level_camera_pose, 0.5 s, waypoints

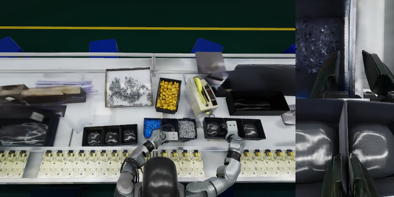R 473 994 314, 7 78 62, 100 -7 -3, 7. L 143 1100 295, 44 89 10, -2 12 -99, 31. Camera 1131, 1 88 47, 100 -1 0
R618749328507578562600493497007 L536775324544589510498512401031

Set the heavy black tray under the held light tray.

R618748329507578562600493497000 L536760323545589509498511401032
